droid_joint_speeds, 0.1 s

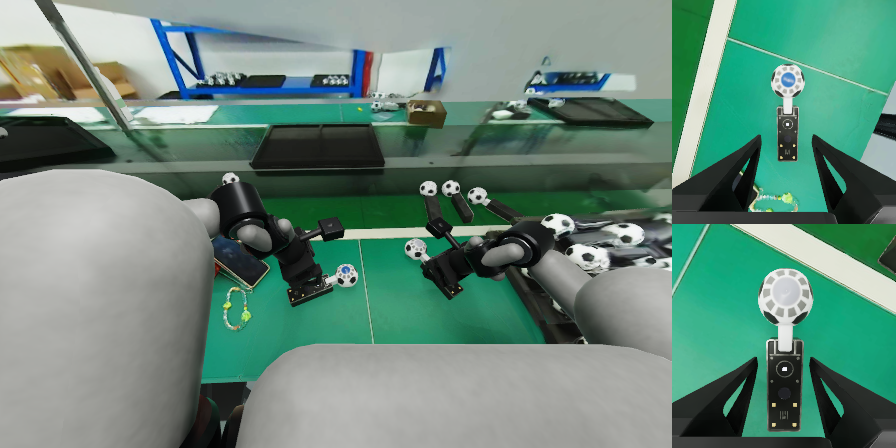R joints 15 55 3 -147 53 76 8, 408 -195 32, 40 22 -89, 50 -87 1, 63. L joints -37 75 -55 -145 38 57 -18, 361 115 98, 14 -35 -93, -93 -37 -1, 62. Torso joints 558. Base. Camera 65 60 547, 70 0 -72, 0 -100 0

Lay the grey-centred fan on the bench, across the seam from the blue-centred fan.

[0.00, 0.01, 0.00, 0.00, 0.00, 0.00, 0.00, 0.29, 0.00, 0.00, 0.00, 0.00, 0.00, 0.00, 0.00, 0.29, 0.000, 0.000, 0.000, 0.00]
